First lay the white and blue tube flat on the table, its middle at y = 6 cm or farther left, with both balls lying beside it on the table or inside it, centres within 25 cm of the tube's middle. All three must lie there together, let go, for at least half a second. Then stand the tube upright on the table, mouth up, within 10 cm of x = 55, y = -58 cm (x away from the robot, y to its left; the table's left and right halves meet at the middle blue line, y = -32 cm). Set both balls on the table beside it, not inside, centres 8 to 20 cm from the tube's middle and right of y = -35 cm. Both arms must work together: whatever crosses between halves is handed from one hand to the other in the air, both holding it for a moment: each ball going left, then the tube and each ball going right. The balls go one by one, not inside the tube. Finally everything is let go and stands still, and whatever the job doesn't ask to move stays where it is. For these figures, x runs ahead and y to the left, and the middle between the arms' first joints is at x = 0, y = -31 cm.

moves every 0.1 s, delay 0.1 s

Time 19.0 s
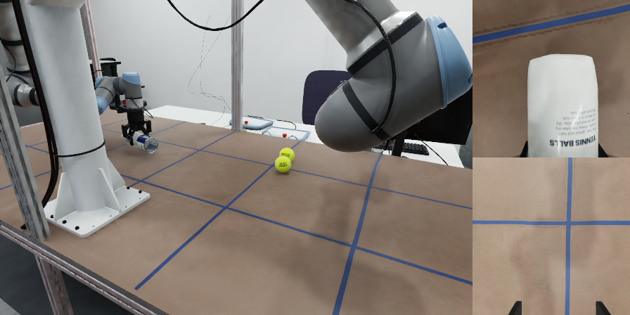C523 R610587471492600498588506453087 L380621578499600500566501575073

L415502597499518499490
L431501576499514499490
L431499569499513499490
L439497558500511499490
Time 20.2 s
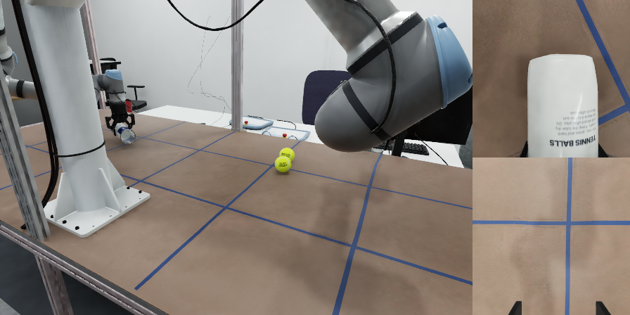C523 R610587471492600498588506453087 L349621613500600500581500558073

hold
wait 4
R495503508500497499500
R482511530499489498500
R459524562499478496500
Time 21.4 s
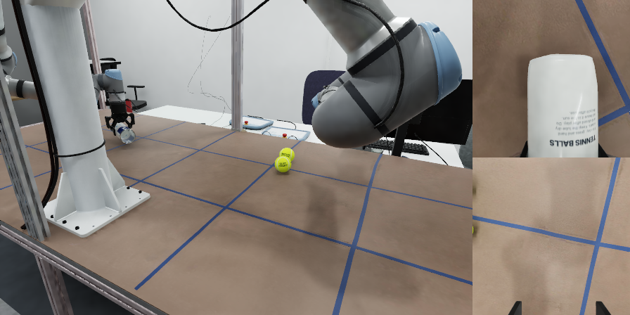C523 R597594489497600496596502474087 L348621613499600500581500558073

R403543584502468498500
R423533563502476499500
R401539570503472500500
R392539566504471500500
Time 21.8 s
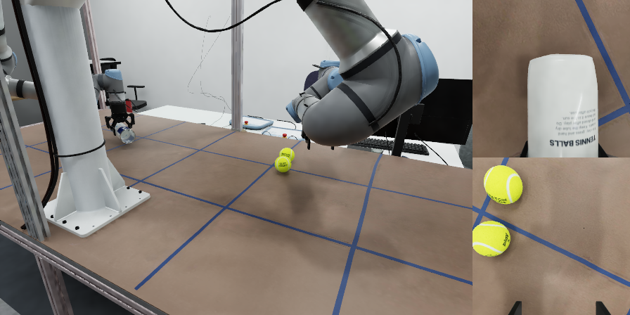C523 R578603508500600496600500498087 L348621613499600500581500558073

R412531551503477501500
R425525541503481501500
R451516525502488501500
R470510515501493500500
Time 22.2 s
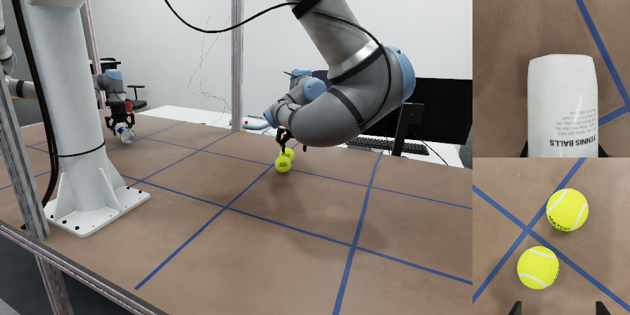C523 R556611521500600499598500517087 L348621613500600500581500558073

R483505508501496500500
R491502504
R495501503
R497500502
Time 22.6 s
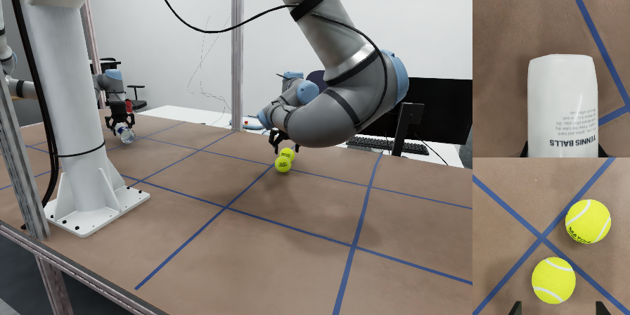C523 R551613523500600500598500522087 L348621613499600500581500558073

R498500502
hold
hold
hold
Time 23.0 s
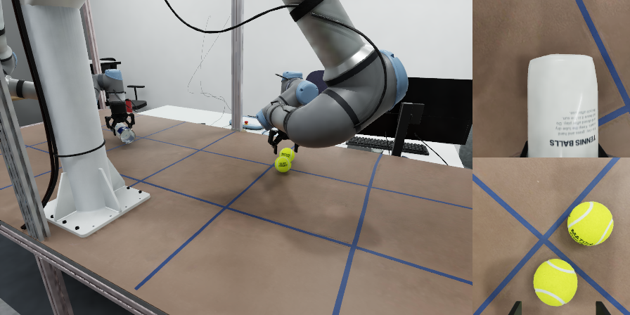C523 R550613524500600500597500522087 L348621613500600500581500558073

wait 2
R500505502 L500502500
R498510505 L500504500
R497515507 L500506500
R496518508 L500508500
R497521508 L500508500
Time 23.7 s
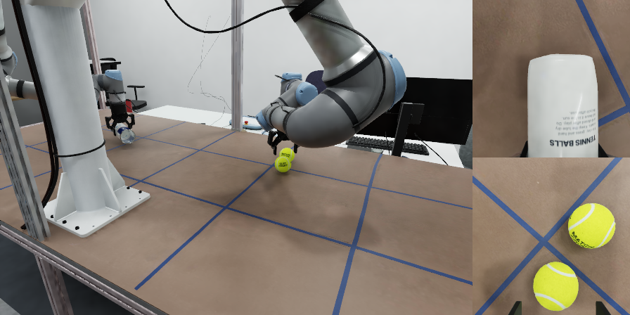C523 R550614525500600500597500522087 L348622613500600500581500558073

R497522507 L500509500
R498523505 L500509500
R499524503 L500509500
R499524502 L500509500
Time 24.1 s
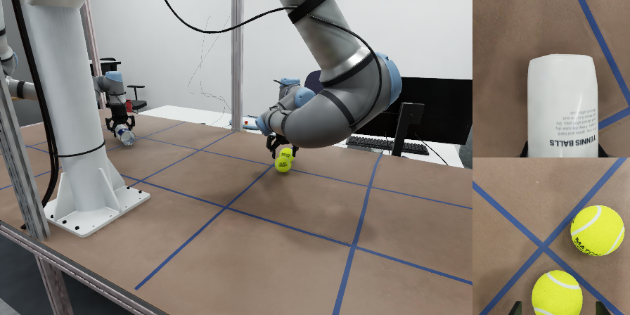C523 R549619527500600500597500522087 L348624613499600500581500558073

R500525501 L500508500
R500523500 L500508500
R500521500 L500508500
R500516500 L500507500
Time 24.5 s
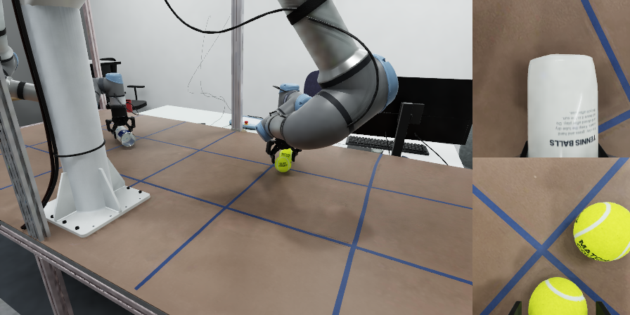C523 R549625527500600500597500522087 L348626613499600500581500558073

R500512500 L500506500
R500507500500500500489 L500504500500500500515
R500504499500500500489 L500502500500500500515
R500502499500500500481 L500501499500500500515
